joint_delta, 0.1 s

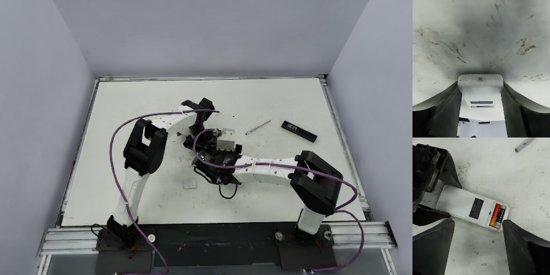R joints 61 100 61 -25 55 57, 280 -43 85, 84 -16 -52, -18 -98 2, 64. L joints -33 132 103 -60 10 -95, 340 6 15, -8 -15 -99, 87 -49 1, 54. Camera -170 19 950, 52 0 -85, -2 -100 -2

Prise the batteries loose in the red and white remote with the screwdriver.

R432480507530523468501 L500500500500500500482
